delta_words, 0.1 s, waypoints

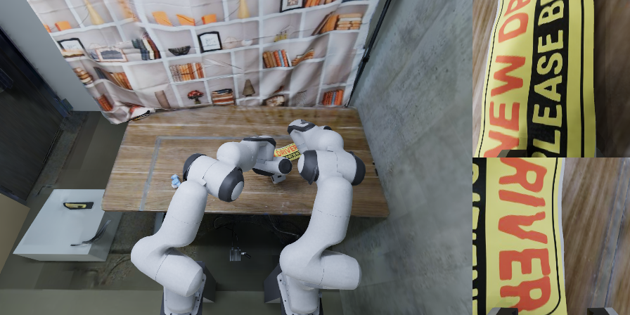R 354 1195 837, -29 87 39, -33 -47 82, 43. L 171 1199 696, -16 84 52, 35 53 -77, 29. Camera 1225, 0 85 53, 100 0 0

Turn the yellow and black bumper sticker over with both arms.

R up 5 near 3 ccw 1 open 1 L left 1 near 4 tipnear 1 ccw 1 tipleft 1 close 12
